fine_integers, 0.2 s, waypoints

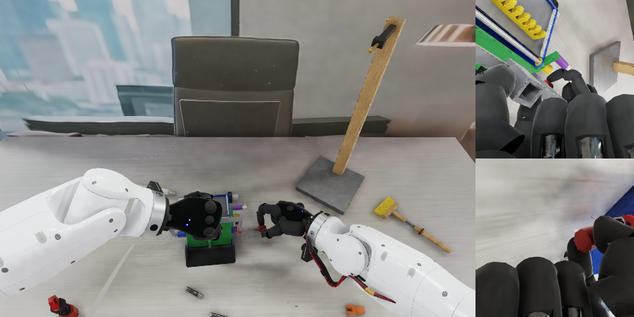R 472 -83 36, -16 85 -49, -98 -6 20, 13, tips -11 -137 188, -5 -154 187, -19 -117 104, -8 -115 99, 5 -116 88. L 432 51 131, 42 3 -91, 9 -100 1, 17, tips -13 143 197, -11 163 190, -13 122 113, 1 121 103, 13 122 90. Camera 90 -16 695, 69 -1 -73, -2 -100 0
47247,-8275,3560,-16012,16871,11356,1280,-1127,-13658,18839,-515,-15444,18740,-1909,-11738,10441,-843,-11537,9859,483,-11617,8790,43187,5102,13100,-30521,-1393,-6707,1695,-1343,14300,19688,-1055,16274,18983,-1302,12194,11335,123,12109,10272,1323,12200,9038

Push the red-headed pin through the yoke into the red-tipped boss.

47234,-8271,3549,-16009,16871,11347,0,-1149,-13667,18843,-517,-15451,18745,-1909,-11739,10441,-853,-11543,9847,482,-11618,8789,43195,4837,13082,-30516,-1431,-6692,0,-1370,14308,19689,-1061,16284,18989,-1303,12195,11334,122,12110,10271,1322,12200,9037
